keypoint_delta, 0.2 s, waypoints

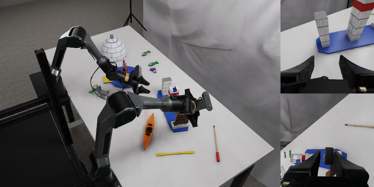R 239 836 783, 37 71 59, 17 57 -80, 29. L 34 941 1040, 85 53 6, 2 8 -100, 55. Camera 1009, 0 69 73, 100 0 0

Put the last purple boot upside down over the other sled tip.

R498492494499496504501501497 L540495561481533514466533522
